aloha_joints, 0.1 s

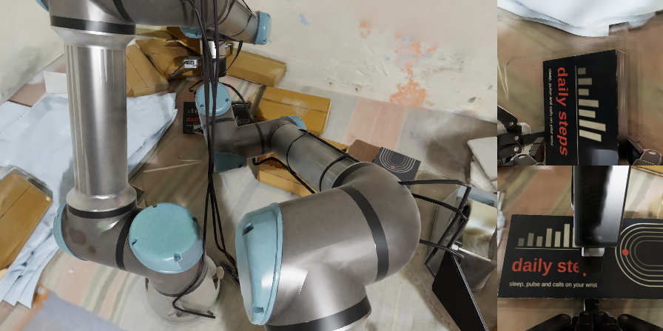R joints 152 -28 53 -148 -96 193, 357 594 29, 35 44 -83, 74 -67 -4, 1. L joints 118 -63 95 -100 -95 71, 405 649 50, -28 -25 -93, 61 70 -37, 87. Camera -117 -1 702, 49 47 -73, 69 -72 0
[2.060, -1.106, 1.658, -1.750, -1.655, 1.240, 1.00, 2.652, -0.490, 0.925, -2.591, -1.678, 3.373, 0.01]

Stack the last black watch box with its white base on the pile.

[2.063, -1.099, 1.613, -1.669, -1.666, 1.246, 1.00, 2.650, -0.507, 0.927, -2.579, -1.677, 3.372, 0.00]
